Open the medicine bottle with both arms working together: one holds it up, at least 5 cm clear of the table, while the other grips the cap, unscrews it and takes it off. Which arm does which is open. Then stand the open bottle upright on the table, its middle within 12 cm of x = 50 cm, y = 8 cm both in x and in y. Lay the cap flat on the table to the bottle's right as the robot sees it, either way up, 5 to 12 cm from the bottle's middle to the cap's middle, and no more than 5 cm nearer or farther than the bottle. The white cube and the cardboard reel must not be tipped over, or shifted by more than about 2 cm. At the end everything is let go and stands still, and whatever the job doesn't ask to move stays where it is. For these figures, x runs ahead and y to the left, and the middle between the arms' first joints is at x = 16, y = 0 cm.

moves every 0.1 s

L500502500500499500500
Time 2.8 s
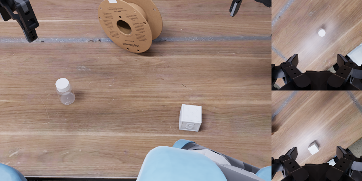C556 R560605363499600502576502435085 L438608363499600499572500431085

L502506501499495498500
L503513502497489497500
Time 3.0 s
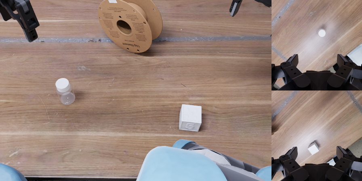C556 R560605363499600502576502435085 L438608364499600499573500432085

L505522502494482494500
L507531503492474492500
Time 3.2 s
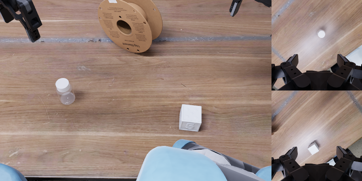C556 R560605363499600502576502435085 L438610364501600497577497437085

L508540504489467490500
L509547504486459488500
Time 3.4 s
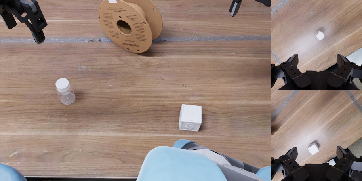C556 R560605363499600502576502435085 L439614365506600494585492447085

L510553504484453487500
L509557504481448485500
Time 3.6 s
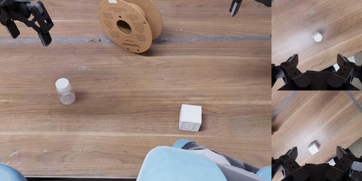C556 R560605363499600502576502435085 L441620366513599490592484465085

L508560504478444484500
L507561503476441484500
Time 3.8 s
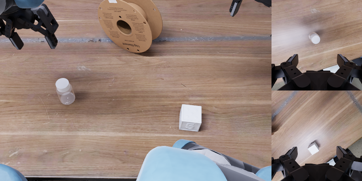C556 R560605363499600502576502435085 L442627366522596486596476488085

L505560503473438483500
L503559502471437483500
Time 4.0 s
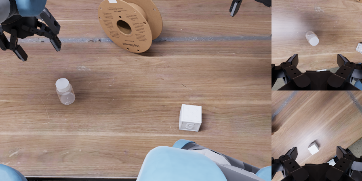C556 R560605363499600502576502435085 L443634367533593483594469515085

L501556500469437482500
L499552499467438482500
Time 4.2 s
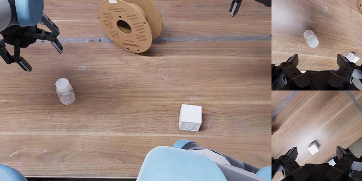C556 R560605363499600502576502435085 L443641367544588482584466543085

L498547498466440481500
L496542497466443481500
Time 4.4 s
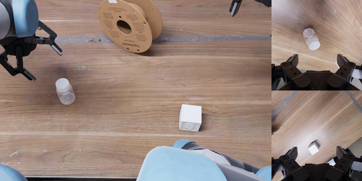C556 R560605363499600502576502435085 L443647368555582484567468567085

L495536496467447481500
L493531495468452482500
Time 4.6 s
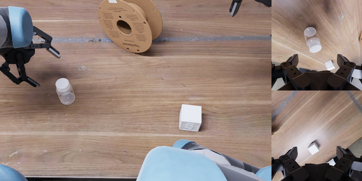C556 R560605363499600502576502435085 L442651368565575487547474584085

L493526494470457483500
L493521494473462484500
